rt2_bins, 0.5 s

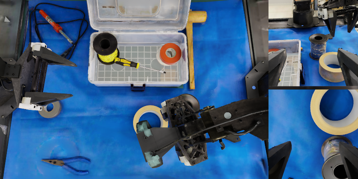R -140 -94 140, -7 15 -99, 94 34 -2, 62. L -23 160 237, -7 -100 -2, -100 7 -1, 63. Camera -140 10 678, 21 0 -98, 1 -100 0

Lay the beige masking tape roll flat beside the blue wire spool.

0 128 129 128 127 127 128 0 128 128 128 128 128 128 0
